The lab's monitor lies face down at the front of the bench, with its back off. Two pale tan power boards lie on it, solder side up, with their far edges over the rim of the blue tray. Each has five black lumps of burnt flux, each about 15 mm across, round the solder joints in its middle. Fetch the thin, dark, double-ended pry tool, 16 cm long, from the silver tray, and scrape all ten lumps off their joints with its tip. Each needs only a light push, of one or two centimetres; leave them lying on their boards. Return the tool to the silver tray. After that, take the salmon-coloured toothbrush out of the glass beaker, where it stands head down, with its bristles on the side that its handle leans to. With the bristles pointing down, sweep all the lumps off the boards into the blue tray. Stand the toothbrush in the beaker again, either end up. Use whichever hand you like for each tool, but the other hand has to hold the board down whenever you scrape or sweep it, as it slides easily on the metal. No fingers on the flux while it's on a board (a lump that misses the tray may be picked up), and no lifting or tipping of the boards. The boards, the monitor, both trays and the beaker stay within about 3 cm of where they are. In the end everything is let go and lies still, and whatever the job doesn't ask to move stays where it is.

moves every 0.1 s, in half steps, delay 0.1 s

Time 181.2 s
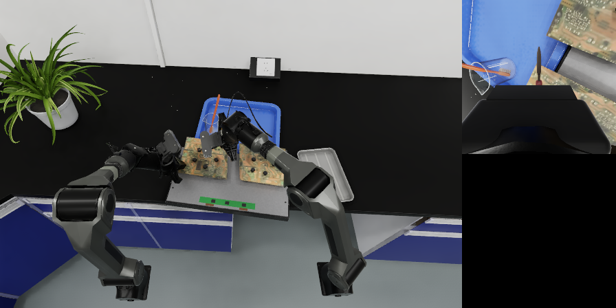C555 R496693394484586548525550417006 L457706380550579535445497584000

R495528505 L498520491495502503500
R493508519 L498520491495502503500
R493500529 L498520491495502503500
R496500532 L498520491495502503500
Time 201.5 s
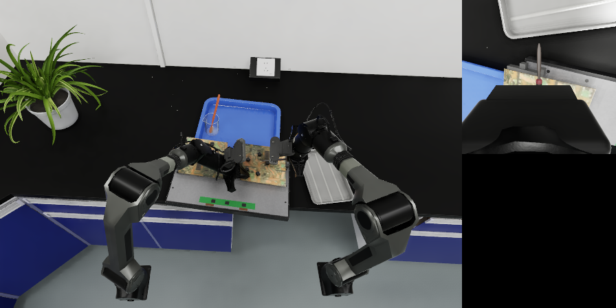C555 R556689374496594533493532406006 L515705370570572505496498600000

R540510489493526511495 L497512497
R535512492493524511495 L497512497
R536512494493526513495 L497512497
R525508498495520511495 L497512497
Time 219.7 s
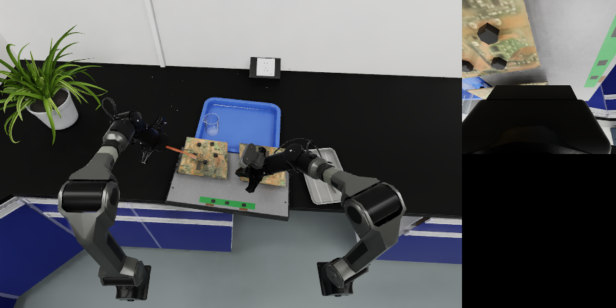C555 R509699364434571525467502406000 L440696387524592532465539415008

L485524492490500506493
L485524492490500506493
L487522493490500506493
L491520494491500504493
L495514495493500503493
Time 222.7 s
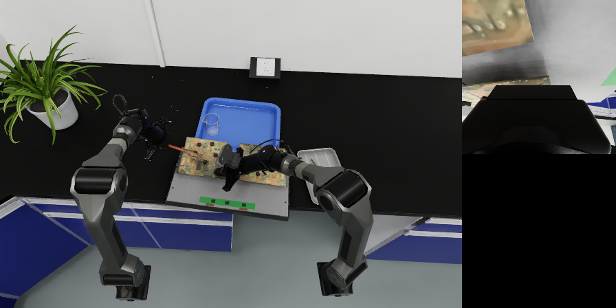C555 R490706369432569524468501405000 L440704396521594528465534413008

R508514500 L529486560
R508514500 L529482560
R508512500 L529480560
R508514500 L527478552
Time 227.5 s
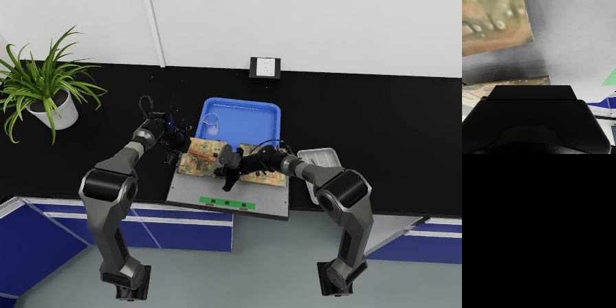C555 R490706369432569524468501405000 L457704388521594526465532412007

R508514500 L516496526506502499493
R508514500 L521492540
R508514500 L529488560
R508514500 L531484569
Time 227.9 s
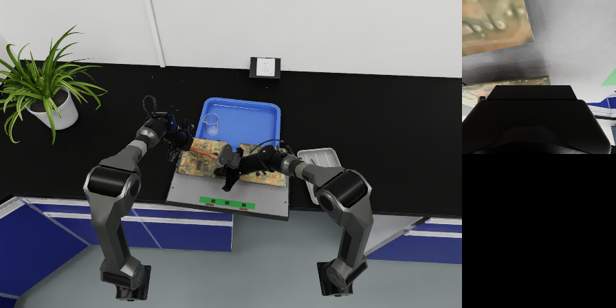C555 R490706369432569524468501405000 L459705393521594528465534413007

R508514500 L530482571
R508514500 L528480562
R508514500 L522480546
R508514500 L518478535
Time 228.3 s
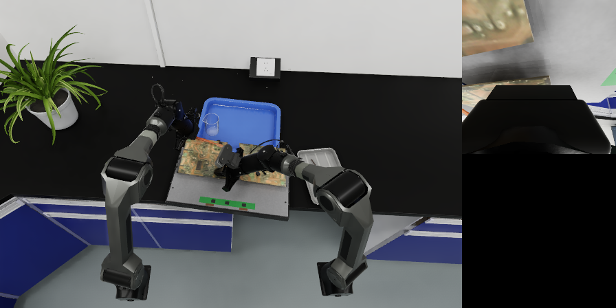C555 R490706369432569524468501405000 L463705405522594527465533413007

R508514500 L517476531
R508512500 L515476524
R508514500 L511468513
R508514500 L507462504
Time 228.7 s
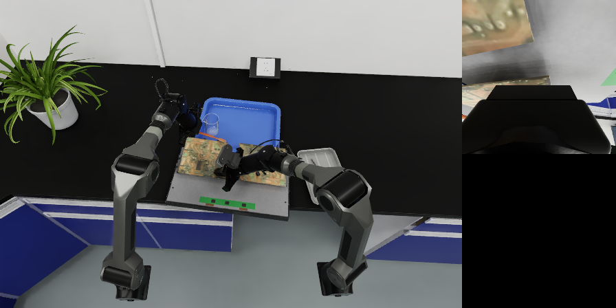C555 R490706369432569524468501405000 L465705411521594526465533412007

R508514500 L506456501
R508514500 L506456499506502499493
R508514500 L506460499506502499493
R508512500 L504462499506502499493
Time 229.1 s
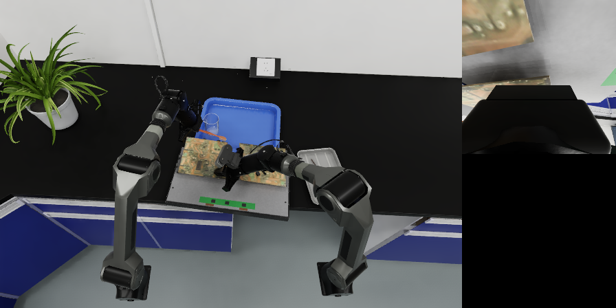C555 R490706369432569524468501405000 L465702412521594526465532412007

R508512500 L504458499506502499493
R508514500 L505462497506502499493
R508514500 L505468497
R508514500 L505472497
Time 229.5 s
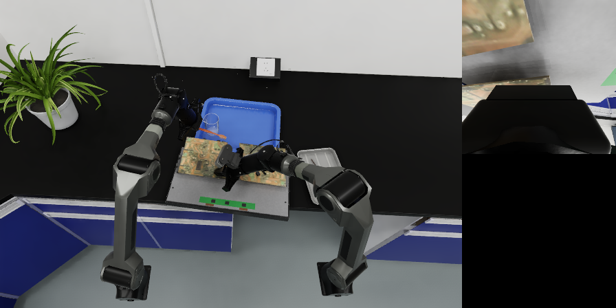C555 R490706369432569524468501405000 L466701412522594526464533412007

R508514500 L504472499
R508514500 L504472499
R508514500 L504474499
R508514500 L504476499
R508514500 L502484499
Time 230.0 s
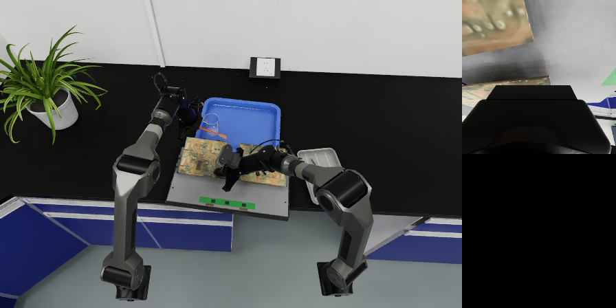C555 R490706369432569524468501405000 L466698412522594528464534413007

R508514500 L500492500
R508514500
R508514500
R508514500
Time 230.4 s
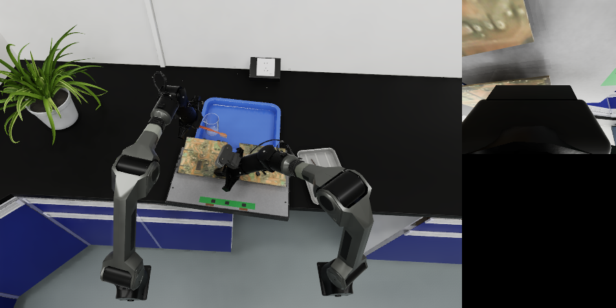C555 R490706369432569524468501405000 L466697412522593528464535413007

R508514500
R508492500 L514502485498498500493
R510472500 L528500470498496500493
R515458499 L541500448498492500493
R516442502 L552502438498490500493
R514426501 L553502434500490500493
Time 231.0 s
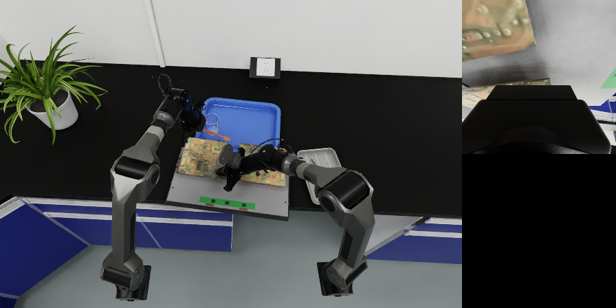C555 R493706369435572524467502406000 L470696405521594527466533412007

R505430503 L534504459500492500493
R518436502505500503500 L529508456500492500493
R533444500 L528512445500492500493
R546448499504500501500 L531516431500490500493
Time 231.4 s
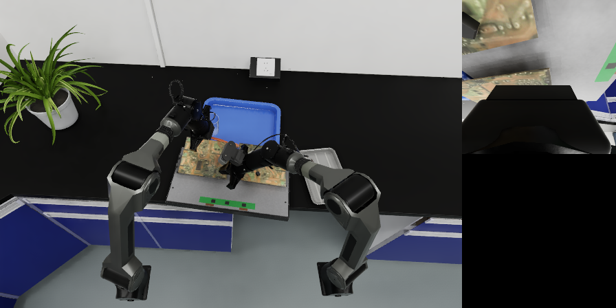C555 R496701368436573524468502405000 L477695395520594527470532410007

R535458498 L526514451500494500493
R548466495502500500500 L522518450502494500493
R563472492502500499500 L520522441502494500493
R580474490503500497500 L521526429501492502493
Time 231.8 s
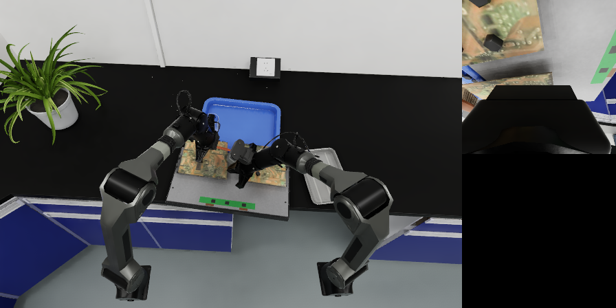C555 R503699367437574524467502406000 L482695385519594529473533409007

R559474495 L516524448
R559478494502498499500 L512522451500496500493
R566482491 L508522450500496500493
R579486488500498498500 L508522442
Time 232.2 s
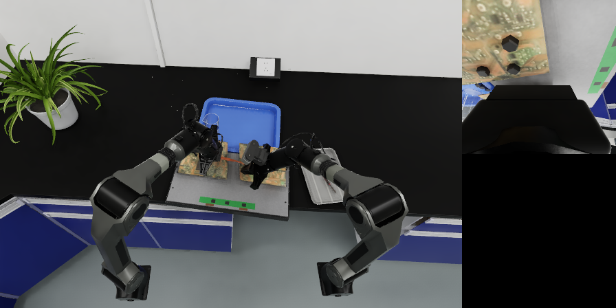C555 R515698366440576524466503406000 L485696374519594530477534409007

R558486491 L506522458
R561488496 L501528471499500506493
R569490496500500498500 L498532483499500506493
R577494489 L498532491
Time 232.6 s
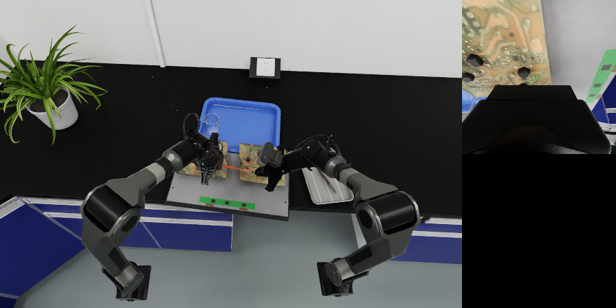C555 R527699364441577524466504406000 L486695366519593531479535409007

R556492489 L499530496
R548494487 L498526500
R542494487498496501500 L498526501
R540496489 L497526503
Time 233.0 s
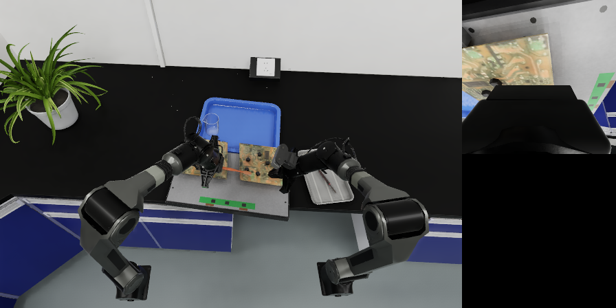C555 R538699363443578524466504406000 L486696365519593531479535409007

R533496489 L499526504
R527496490 L499524504
R521494491495496503500 L499526504
R514492491495496503500 L497524503
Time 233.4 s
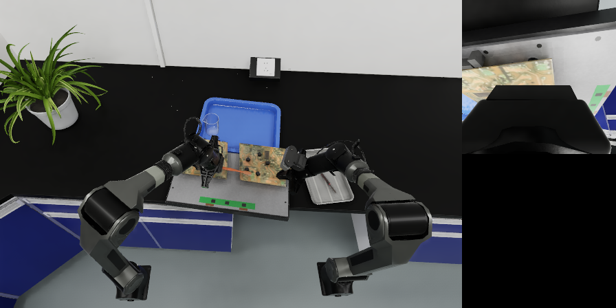C555 R544701362444579524466504406000 L486696365519593532479536409007

R508492492495498503500 L498520501
R506492493 L500512502
R508494492497498505500 L500506502
R511496490497496505500
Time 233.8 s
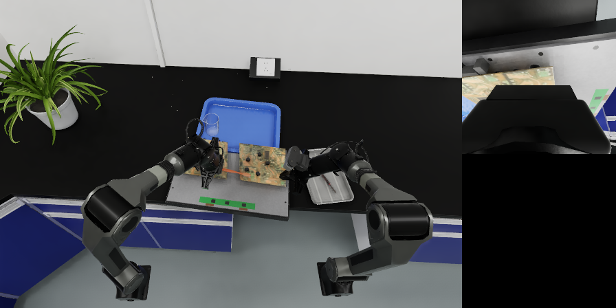C555 R547701362444580524466504406000 L486699365517594531478534409007

R506496491497496505500
R500494492497496505500
R496492493497496505500
R494492492495498505500
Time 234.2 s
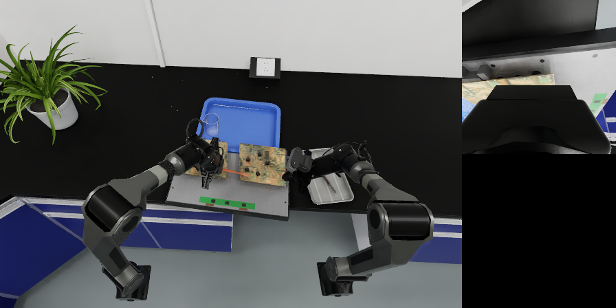C555 R548702362445580524466505406000 L486699365517594531478534409007

R494490492495498505500
R493490494495498505500
R495492497497498505500
R498492501
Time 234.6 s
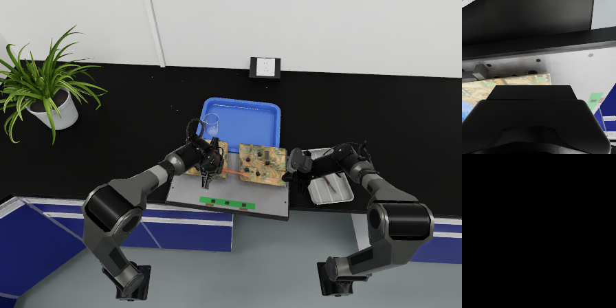C555 R548701360443579521468503405000 L486699365517594531478534409007

R499494504
R497496503
hold
hold
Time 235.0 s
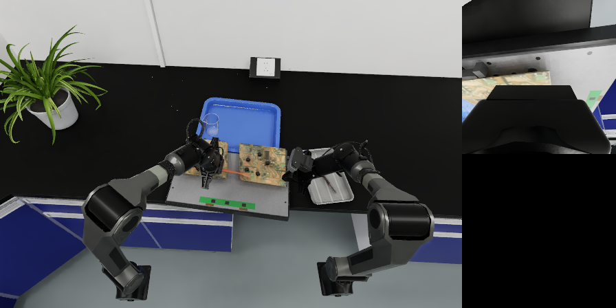C555 R548701361443579521468502405000 L486699365517594531478534409007

hold
hold
hold
R489516504
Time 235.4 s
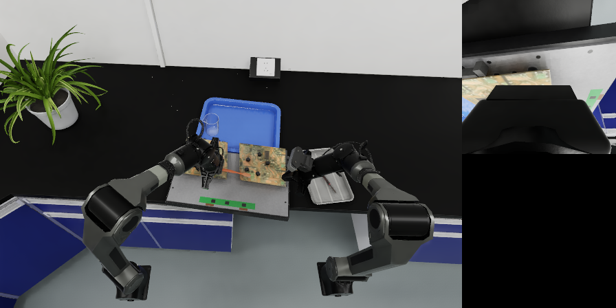C555 R548701361442579522467502405000 L486699365517594531478534409007

R478532507
R482538508
R489540504
R496534501 L503498513
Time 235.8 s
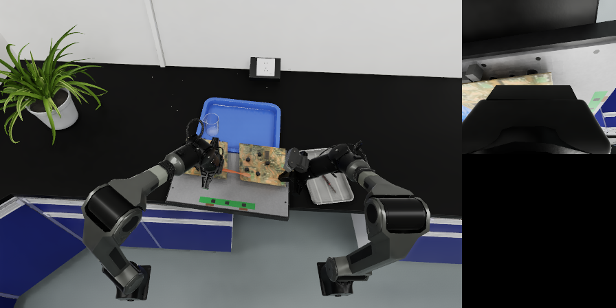C555 R545704362442578521467501406000 L486699365517594531478534409007

R498530500 L506496526
R500522498 L505522522
R501518496 L499552512
R503518495 L499544506
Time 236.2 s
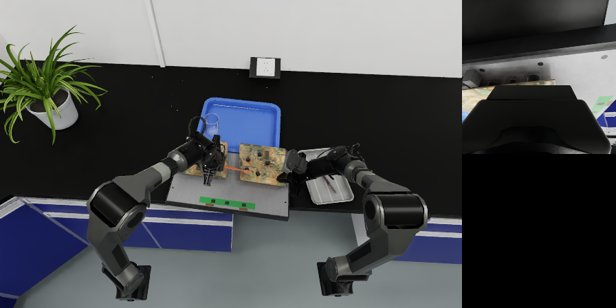C555 R545706363441577522466501406000 L487701369517593531478535409007

R504518493 L500526508
R504518493 L501506523
R504518493 L504498536
R504518493 L506494553
